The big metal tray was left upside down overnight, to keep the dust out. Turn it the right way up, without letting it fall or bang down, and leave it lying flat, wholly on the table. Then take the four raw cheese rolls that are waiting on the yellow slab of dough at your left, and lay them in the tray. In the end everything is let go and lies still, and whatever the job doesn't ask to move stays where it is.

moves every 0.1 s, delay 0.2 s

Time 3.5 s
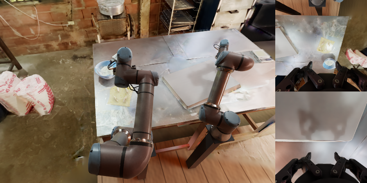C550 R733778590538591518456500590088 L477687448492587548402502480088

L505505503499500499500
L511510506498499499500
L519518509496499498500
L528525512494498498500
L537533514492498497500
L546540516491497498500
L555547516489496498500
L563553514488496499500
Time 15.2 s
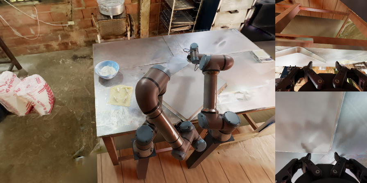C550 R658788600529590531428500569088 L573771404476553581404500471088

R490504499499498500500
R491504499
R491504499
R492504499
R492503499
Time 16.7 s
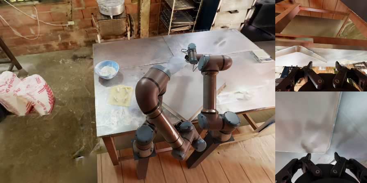C550 R652788600528590532426500567088 L573771404476553581404500471088

R495503499
R496503499
R497503499
R498503499
R498503499
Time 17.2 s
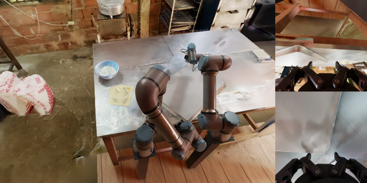C550 R651788600528591532425500566088 L573771404476553581404500471088

R499503499
R499502500
hold
hold
hold
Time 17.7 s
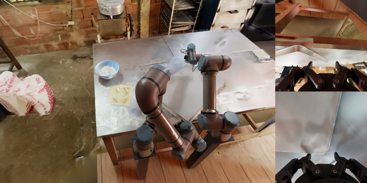C550 R650789600528591531425501566088 L573771404476553581404500471088

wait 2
R502493501
R502487501
R503481502
R504476503
R504472504
R504472504
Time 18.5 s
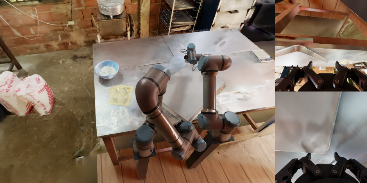C550 R650788600528591531425501566088 L573771404476553581404500471088

R504472504
R504471503
R504477503
R503482502
R503488502
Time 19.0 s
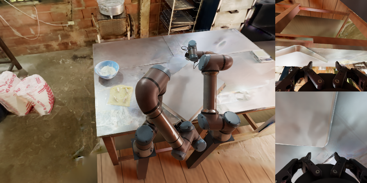C550 R651781601528591531425501566088 L573771404476553581404500471088

R502492501
R502494501
R502495501
R501496501
R501497501
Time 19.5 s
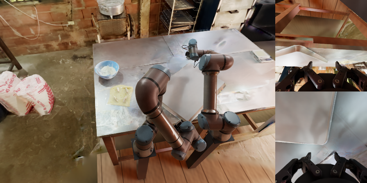C550 R651778601528591531425501566088 L573771404476553581404500471088

hold
hold
hold
hold
R512501493499502501500
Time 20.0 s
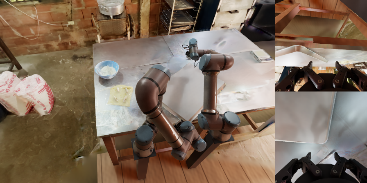C550 R652777602528591531425500566088 L573771404476553581404500471088

R546500476497509505500
R591501447494519509500
R634502409491531515500
R616501418492528513500
R584501435494521510500
R593502411493527513500
R605504377492536517500
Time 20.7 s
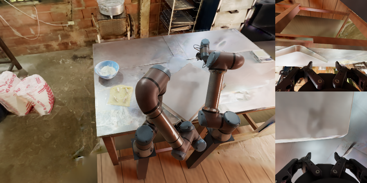C550 R678777586525595521440498580088 L573771404476553581404500471088

R589504391493531515500
R565503415495524511500
R561504398495528513500
R558505382494533515500
R546505399495528513500
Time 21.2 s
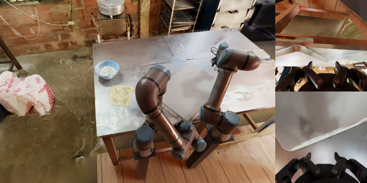C550 R705777558515598508466497594088 L573771404476553581404500471088

R538506397495529514500
R525505417497523511500
R516504441498516508500
R508503462499510505500
R504503479499506503500
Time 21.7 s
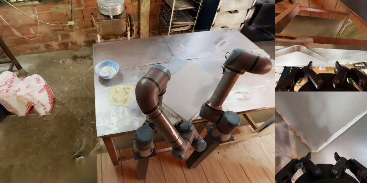C550 R719778528503600501494499600088 L573771404476553581404500471088

R501502489499503502500
R500502494
R499502497
R499502498
hold
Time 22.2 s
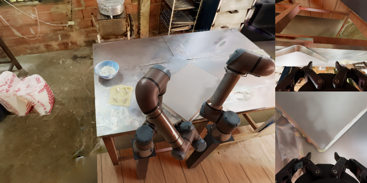C550 R721778521500600500501500600088 L573771404476553581404500471088

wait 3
R500506501
R500512501
R500518501
R499522501
R499524501
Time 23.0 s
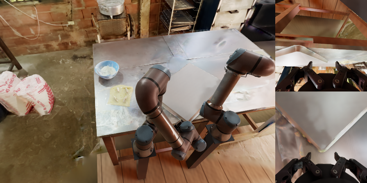C550 R720780521499600500501500600088 L573771404476553581404500471088

R499524500
R499525500
R499525500
R500520500
R494514503
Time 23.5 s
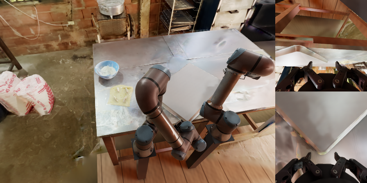C550 R720786521499600500501500600088 L573771404476553581404500471088

R489508506500499500500
R484504508
R481502510500498500500
R479501510
R478501511500498499500
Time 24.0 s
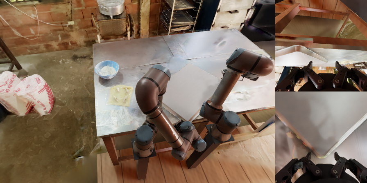C550 R718790522499600500501500600088 L573771404476553581404500471088

R478500512500498499500
R481501510
R483501512500497500500
R500500500500500500500
hold
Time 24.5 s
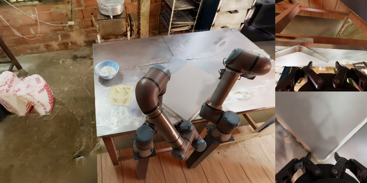C550 R713791524500600500499500600088 L573771404476553581404500471088

R502500498
R506501494
R505500494
R505500496
R503499498
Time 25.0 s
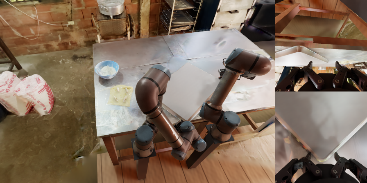C550 R712791524500600499499501600088 L573771404476553581404500471088

R502499500
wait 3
R499498502
R498498503
R497498505
R495498507500499500500
R494498508
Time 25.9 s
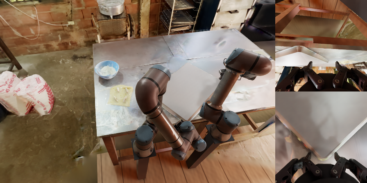C550 R713791523500600500499500600088 L573771404476553581404500471088

R492499509500498500500
R491500511
R490500512500497500500
R488501514500497500500
R486501516499497500500
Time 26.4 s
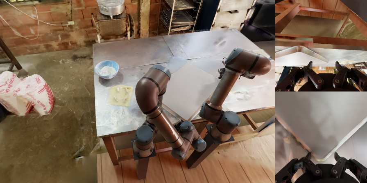C550 R712790526500600500498500600088 L573771404476553581404500471088

R484502517499496501500
R483502518499496501500
R482502519499496501500
R482502519500496501500
R482502519500496500500
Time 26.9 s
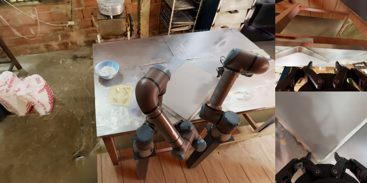C550 R708789530500600500494500600088 L573771404476553581404500471088

R485502515500497500500
R485502515500497500500
R484502515499497500500
R483502516499496501500
R482502517499496501500
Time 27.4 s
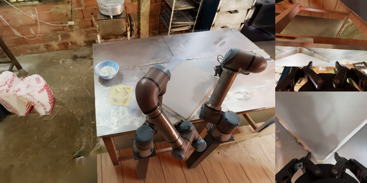C550 R704789536501600500490500600088 L573771404476553581404500471088

R481502517499496501500
R481503518500496501500
R481502518500496500500
R484503514500497500500
R483503514499497500500
